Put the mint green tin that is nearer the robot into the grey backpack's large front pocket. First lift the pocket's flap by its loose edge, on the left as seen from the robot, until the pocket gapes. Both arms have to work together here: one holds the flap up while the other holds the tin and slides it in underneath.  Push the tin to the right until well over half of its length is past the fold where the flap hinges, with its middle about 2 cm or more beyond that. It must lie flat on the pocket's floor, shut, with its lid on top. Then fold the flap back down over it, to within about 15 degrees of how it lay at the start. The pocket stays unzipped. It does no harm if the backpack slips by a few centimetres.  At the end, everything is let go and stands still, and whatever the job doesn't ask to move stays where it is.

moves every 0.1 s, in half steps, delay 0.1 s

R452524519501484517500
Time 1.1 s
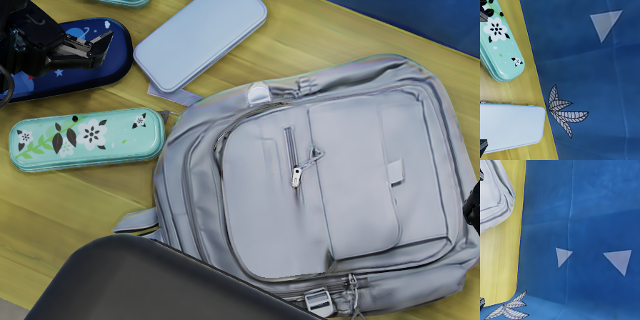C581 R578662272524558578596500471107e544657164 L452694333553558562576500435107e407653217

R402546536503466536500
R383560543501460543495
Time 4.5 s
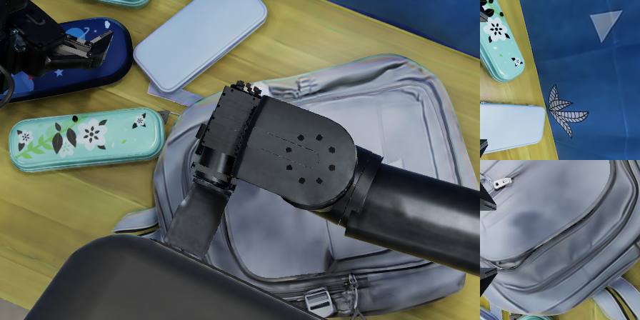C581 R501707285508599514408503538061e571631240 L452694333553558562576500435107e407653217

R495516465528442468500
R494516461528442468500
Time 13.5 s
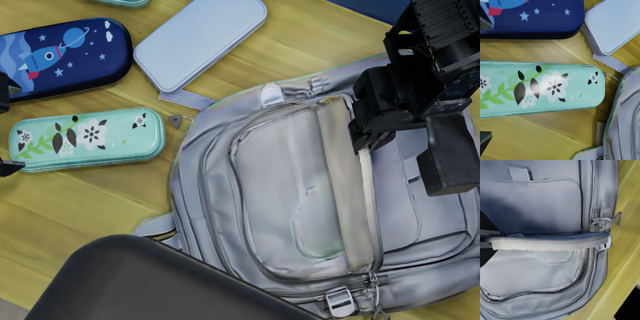C581 R538689285480594474404476487006e581607247 L427713295547588504509500400097e372624223

R505466502
R505472502
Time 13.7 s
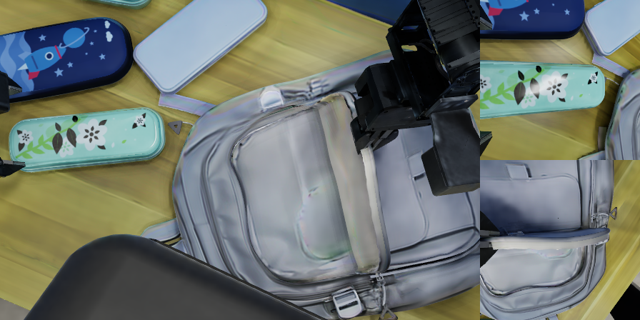C581 R538686285480594473404476487006e582605247 L427713295547588504509500400097e372624223

R505484502e504472505
R503488503e502472505
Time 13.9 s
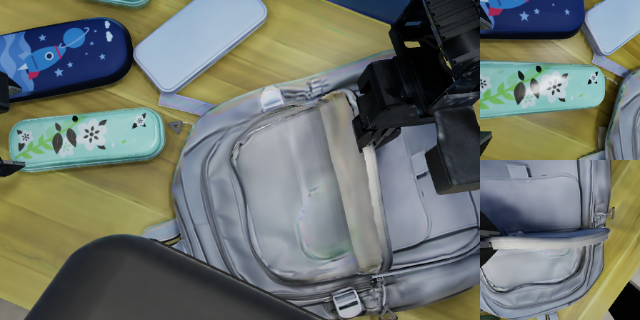C581 R538683285480594474404476487006e583603247 L427713295547588504509500400097e372624223

R506486504
R503484503
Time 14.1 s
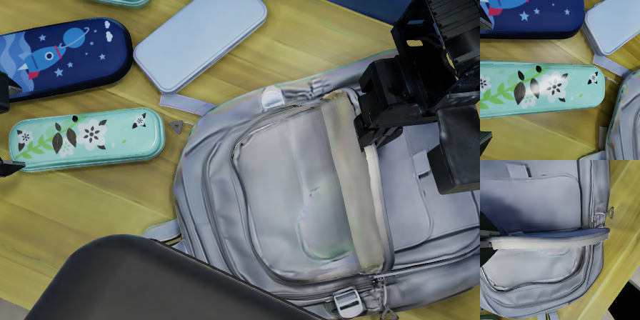C581 R538682285480594474404476487006e584600248 L427713295547588504509500400097e372624223

R501486502
R501486502
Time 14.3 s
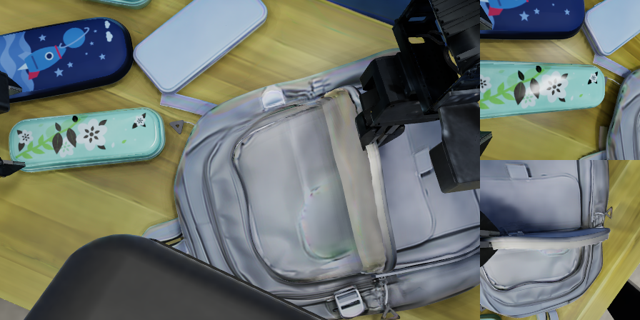C581 R538681285480594474404476487006e584599248 L427713295547588504509500400097e372624223

R501486502
R501490502
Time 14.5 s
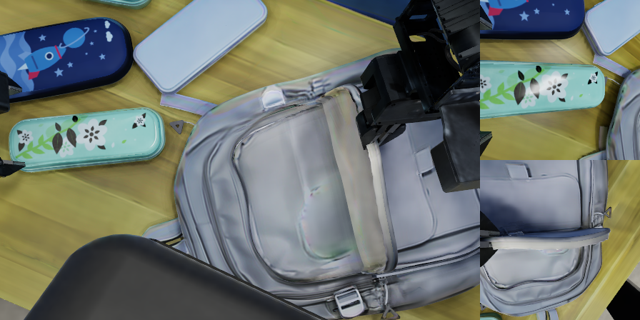C581 R538680285480594474404476487006e584598248 L427713295547588504509500400097e372624223

R501494502
Re499488503
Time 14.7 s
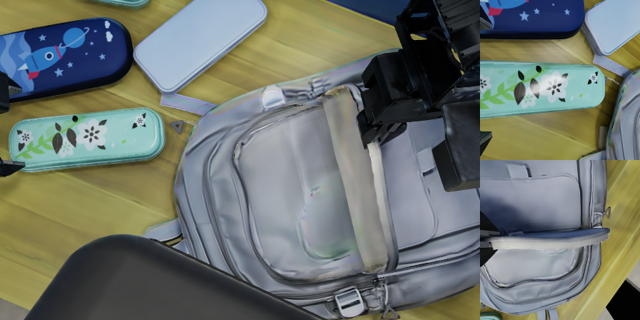C581 R538679285480594474404476487006e584597248 L427713295547588504509500400097e372624223

hold
hold
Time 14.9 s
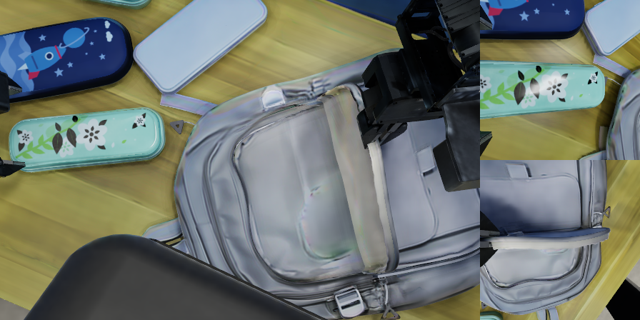C581 R538678285480594474404476487006e584597248 L427713295547588504509500400097e372624223

hold
hold
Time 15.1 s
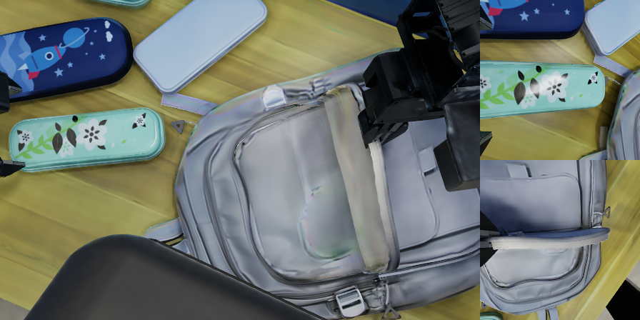C581 R538678286480595474404477487006e584596248 L427713295547588504509500400097e372624223

hold
hold
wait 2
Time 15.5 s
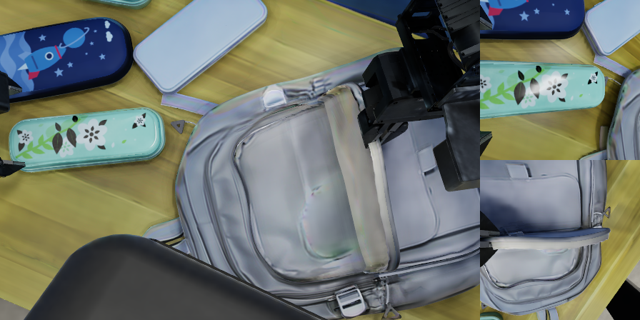C581 R538678286481595474404477487006e584596248 L427713295547588504509500400097e372624223

hold
L501528488
L505554476500498500500
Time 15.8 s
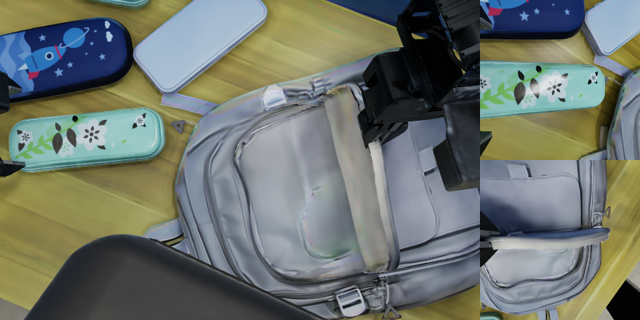C581 R538678286481595474404477487006e584596248 L427714294547588504509500400097e372624223

L505560481
L506552493
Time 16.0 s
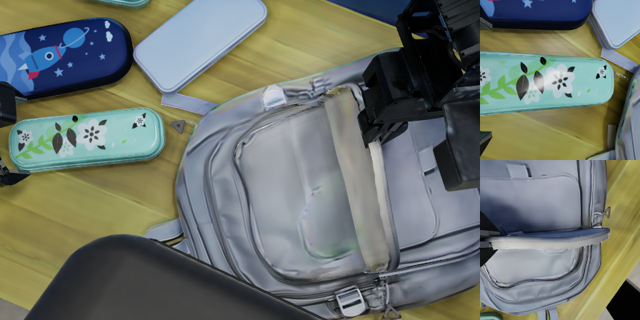C581 R538678286481595474404477487006e584596248 L427720292547588504509499400097e373626223

L504536505
L504526505
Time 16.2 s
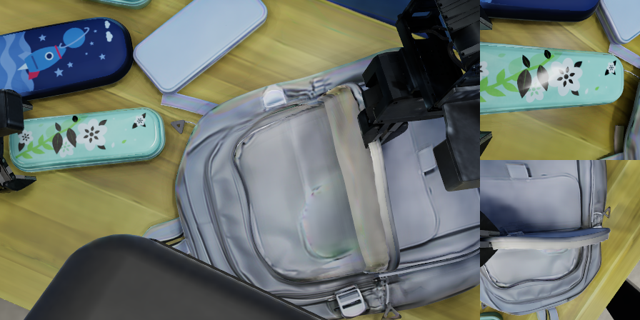C581 R538678286481595474404477487006e584596248 L427725291547588504510499400097e374628223

L503512503503498501460
L501504502501498502460
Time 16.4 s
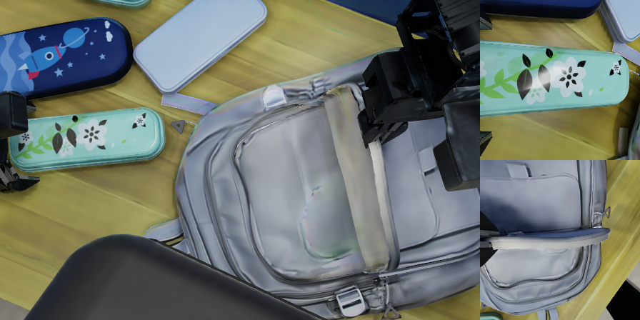C581 R538678286481595474404477487006e584596248 L427727291547588504510499400093e375629224

L501500502500500500460
L501500502500500500460
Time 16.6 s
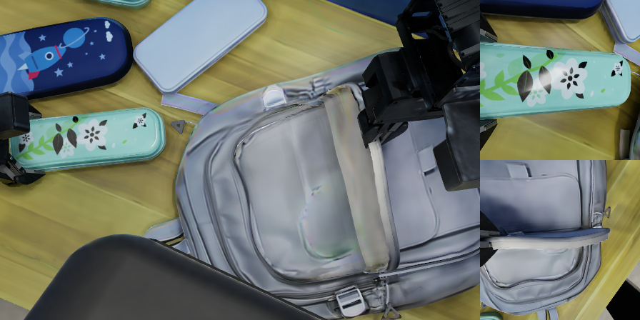C581 R538678286481595474404477487006e584596248 L428727291546589504510500401079e375629224

L501500502500500500460
L501500502500500500460
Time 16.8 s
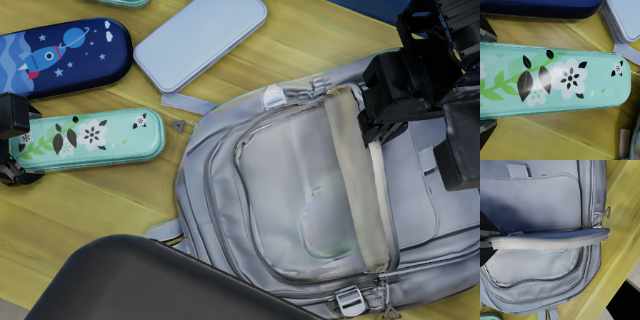C581 R538678286481595474404477487006e584596248 L428727292546589504510500400079e375629224

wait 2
L500474500
L500448500
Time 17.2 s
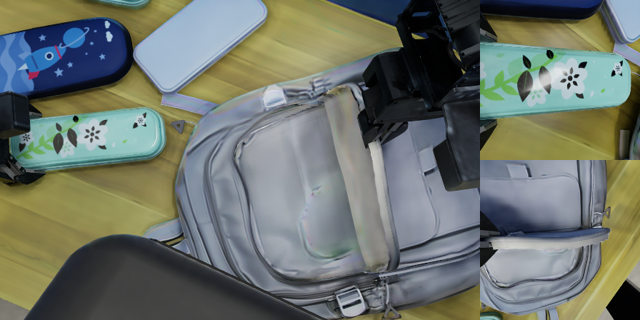C581 R538678286481595474404477487006e584596248 L428726292546589504510499401079e375629224

L501434502
L498434501
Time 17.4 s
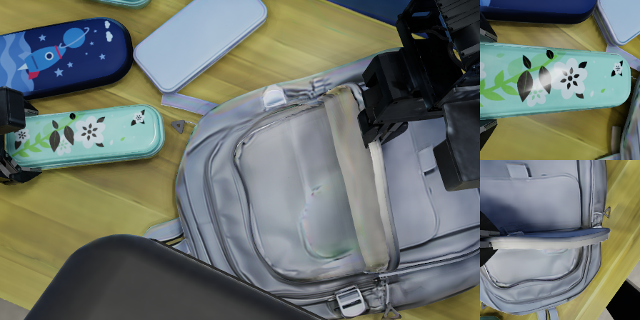C581 R538678286481595474404477487006e584596248 L428721292546589504510499401079e374626222

L498458501
L500484500
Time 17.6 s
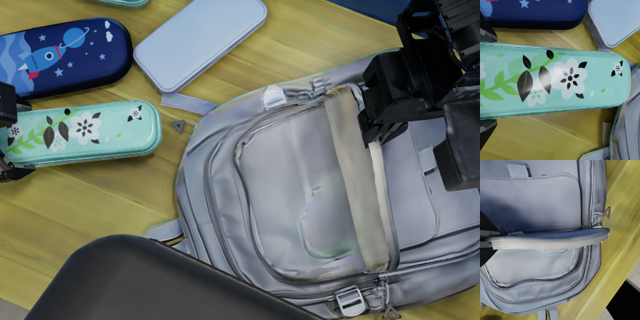C581 R538678286481595474404477487006e584596248 L428715292546589504510500400079e373624221

hold
hold
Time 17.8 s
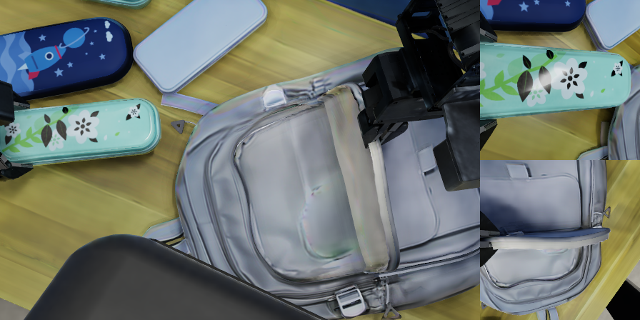C581 R538678286481595474404477487006e584596248 L428714292546589504510500400079e372623221

hold
L531470482
L563440466500502500490
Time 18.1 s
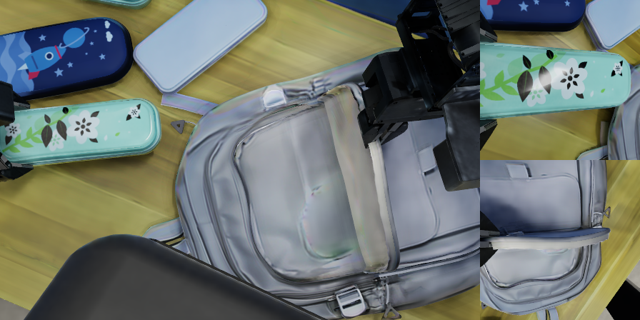C581 R538678286481595474404477487006e584596248 L428713291546589504510500401079e372623220

L579452461500506500490
L573482463501506502490
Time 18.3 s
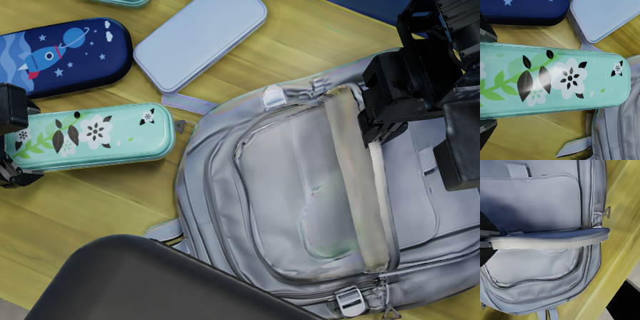C581 R538678286481595474404477487006e584596248 L435708288545589504509499400079e372622219

L572498464
L549496478
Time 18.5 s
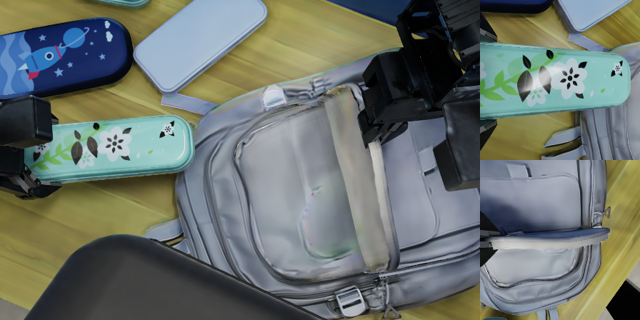C581 R538678286481595474404477487006e584596248 L441707284544590503508499400079e373623219

L551496482500506500490
L557498481
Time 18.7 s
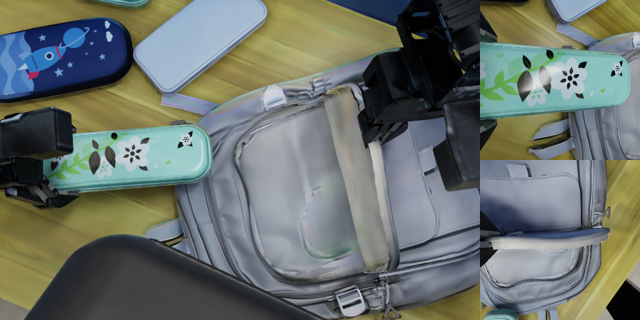C581 R538678286481595474404477487006e584596248 L446707281544590502507499400079e374625220

L578494474502506499490
L554496483
